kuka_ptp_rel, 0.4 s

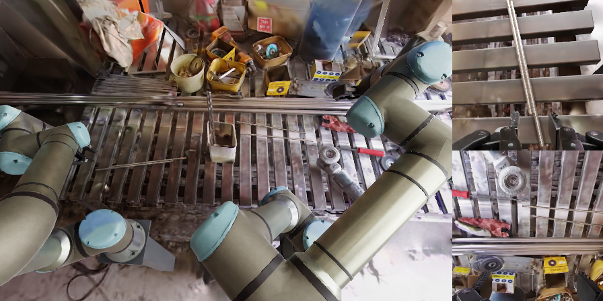R joints 44 -127 110 -96 -70 -42, 374 -397 426, 48 0 -88, 0 100 0, 87. L joints 113 -105 135 -119 -112 -64, 283 487 137, 12 -35 -93, -99 2 -14, 33. Camera -155 -41 1014, 49 1 -87, 5 -100 1

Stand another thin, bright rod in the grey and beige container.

R: GRIP(87.6)
L: PTP_REL {A1 9.58, A2 14.08, A3 -4.50, A4 -0.74, A5 -1.93, A6 1.73}
L: GRIP(33.7)
